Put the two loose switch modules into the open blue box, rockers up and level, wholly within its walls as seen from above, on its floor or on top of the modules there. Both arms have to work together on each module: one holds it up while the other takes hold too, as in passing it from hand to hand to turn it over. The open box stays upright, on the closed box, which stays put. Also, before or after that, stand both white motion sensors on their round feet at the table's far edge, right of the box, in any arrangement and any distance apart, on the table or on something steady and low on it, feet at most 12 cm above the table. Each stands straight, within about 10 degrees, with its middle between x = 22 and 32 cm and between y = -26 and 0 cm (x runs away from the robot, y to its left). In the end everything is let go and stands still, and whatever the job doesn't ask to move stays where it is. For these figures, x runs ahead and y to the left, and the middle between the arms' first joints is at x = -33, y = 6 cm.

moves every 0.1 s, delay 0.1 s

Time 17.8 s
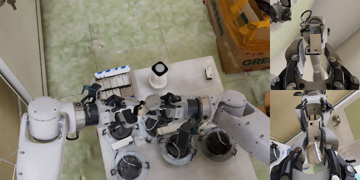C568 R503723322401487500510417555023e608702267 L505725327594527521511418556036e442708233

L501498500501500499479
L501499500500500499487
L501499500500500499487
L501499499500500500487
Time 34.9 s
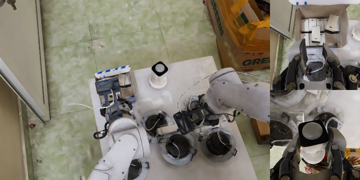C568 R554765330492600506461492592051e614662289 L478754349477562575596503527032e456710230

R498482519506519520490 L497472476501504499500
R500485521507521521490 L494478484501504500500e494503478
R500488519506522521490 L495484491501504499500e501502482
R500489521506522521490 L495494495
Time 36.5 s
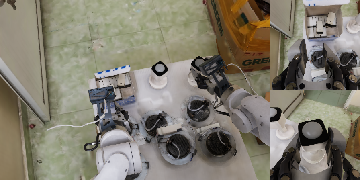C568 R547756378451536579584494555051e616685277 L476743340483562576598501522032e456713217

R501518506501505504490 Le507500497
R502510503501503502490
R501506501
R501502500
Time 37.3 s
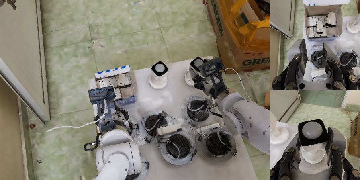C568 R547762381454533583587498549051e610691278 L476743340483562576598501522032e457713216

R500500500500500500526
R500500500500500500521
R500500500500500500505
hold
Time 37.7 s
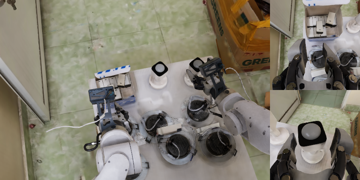C568 R547762381454532583587498549074e610691278 L476743340483562576598501522032e457713216

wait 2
R502497495
R504494491
R509486481
R512479473
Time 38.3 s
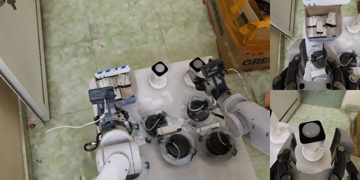C568 R549759379455532583587498548075e613689276 L476743340483562576598501522032e457713216

R514474469
R513472469
R508478476
R505483484
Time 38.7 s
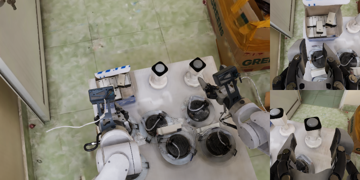C568 R555750368455532583588498548075e626682269 L476743340483562576598501522032e457713216

R501492492
R501497498
hold
hold
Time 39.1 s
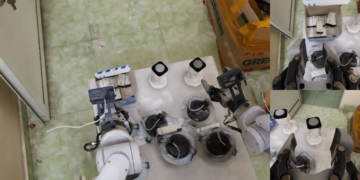C568 R556747365455532583587498548075e629679267 L476743340483562576598501522032e457713216

hold
hold
hold
hold
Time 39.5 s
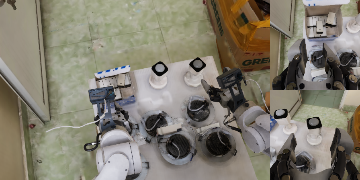C568 R556747365454532583587498549075e629679267 L476743340483562576598501522032e457713216

hold
hold
hold
hold
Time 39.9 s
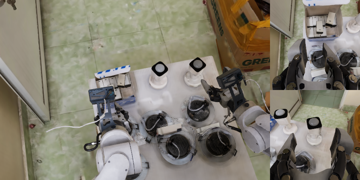C568 R556747365454532583587498549075e629679267 L476743340483562576598501522032e457713216

hold
hold
hold
hold
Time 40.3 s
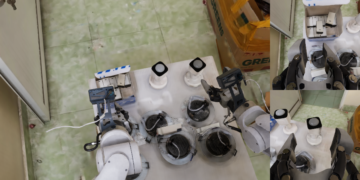C568 R556747365454532583587498549075e629679267 L476743340483562576598501522032e457713216

done
